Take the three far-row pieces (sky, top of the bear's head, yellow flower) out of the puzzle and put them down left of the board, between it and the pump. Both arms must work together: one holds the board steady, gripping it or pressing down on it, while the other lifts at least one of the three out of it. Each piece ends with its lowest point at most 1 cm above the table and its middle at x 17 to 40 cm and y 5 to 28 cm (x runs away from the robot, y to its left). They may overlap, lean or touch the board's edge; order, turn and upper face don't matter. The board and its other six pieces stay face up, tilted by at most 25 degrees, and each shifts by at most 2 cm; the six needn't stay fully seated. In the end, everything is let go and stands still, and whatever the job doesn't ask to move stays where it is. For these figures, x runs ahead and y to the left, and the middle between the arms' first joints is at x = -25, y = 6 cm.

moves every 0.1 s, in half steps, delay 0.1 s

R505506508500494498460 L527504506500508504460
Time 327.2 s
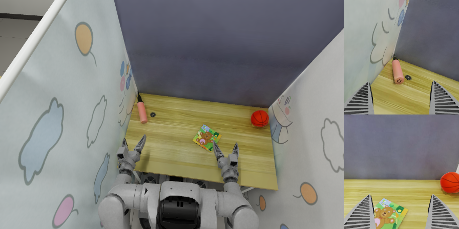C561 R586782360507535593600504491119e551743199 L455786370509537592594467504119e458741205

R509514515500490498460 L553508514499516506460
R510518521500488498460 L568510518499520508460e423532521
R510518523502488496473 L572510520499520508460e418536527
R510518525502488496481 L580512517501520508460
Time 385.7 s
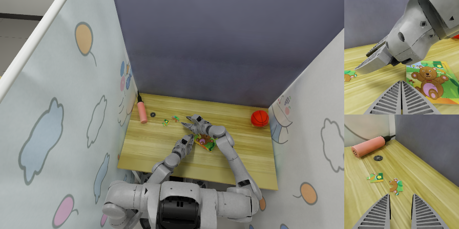C561 R533815412447563556568492573046e596778284 L544816385546554570584498446000e446784269

R562506477506506505500
R564508474506506505500
R564508476506506505500
R562510475507506507500 L515502517500506500500
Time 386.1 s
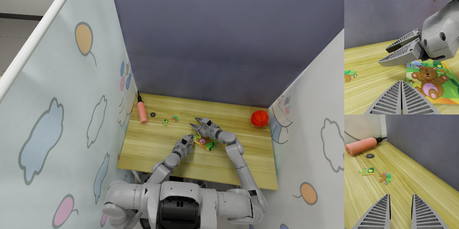C561 R547814409448558563572489569046e600778272 L544816385546554570584498446000e446784269

R566514476507508507500 L533504535500510500500
R558516477504506506500 L533504539500510502500
R554514479504506506500 L540502545500510500500
R559512481507508507500 L549504552500512500500
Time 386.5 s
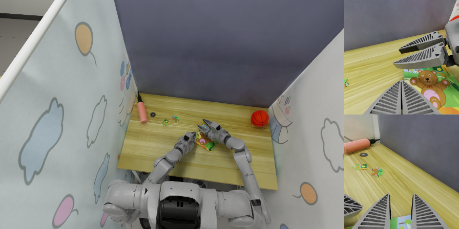C561 R558814407449552568575488565046e602777263 L549817390550554568581498442000e447784276

R555514481507508507500 L545502552500512500500
R551516482507506507500 L545500554502512500500
R553512483507506507500 L549504556502510500500
R549512484506508505500 L547502554500510500500
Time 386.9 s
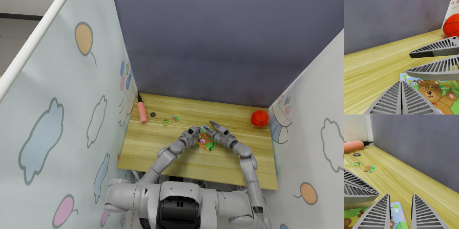C561 R571815405451545574579487560046e601777255 L559820400555555563576498435000e451783291

R541524486509508507500 L544508544500512498500
R535532489509508507500 L535514537502512498500
R531532491506508505500 L527518530502510500500
R522518494504506502500 L515510517500506500500
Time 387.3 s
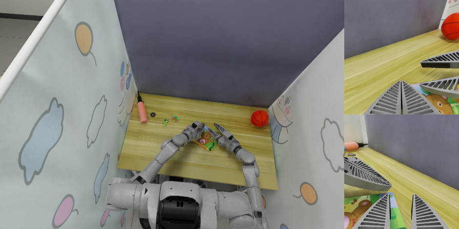C561 R578820403452538579582487556046e598777251 L567822408560554558571498429000e453781302

R512508497 L502510502
R508502497 L495516492
R506502497 L493516493
R506502497 L495514492
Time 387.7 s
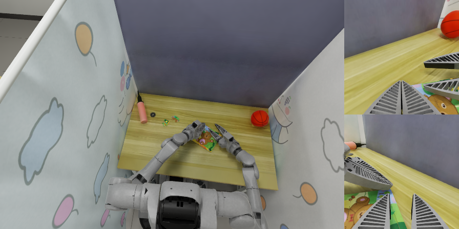C561 R579821403453537580583487554046e596778250 L567824409561554557569498428000e452780304

R506502499 L495514492
R506500499 L493518493
L493518493
L491520491
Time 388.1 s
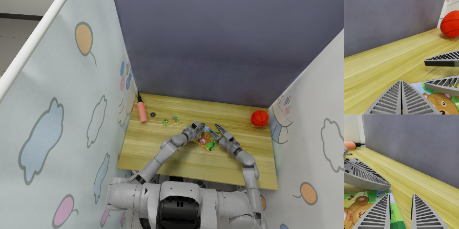C561 R580821402454537581583487554046e596778250 L567825409562553558569498428000e451781302

L491524491
L489526489
L487530487
L487530487
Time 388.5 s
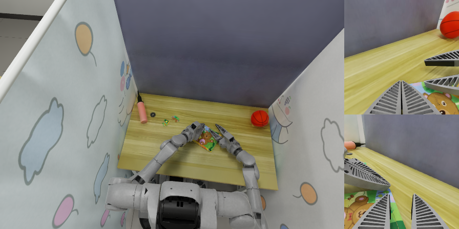C561 R580821402454537581583487554046e596778250 L567825409562552558569498428000e451781302

L489530489
L489530489496500504500
L489530489496500504500
L489530489494500504500
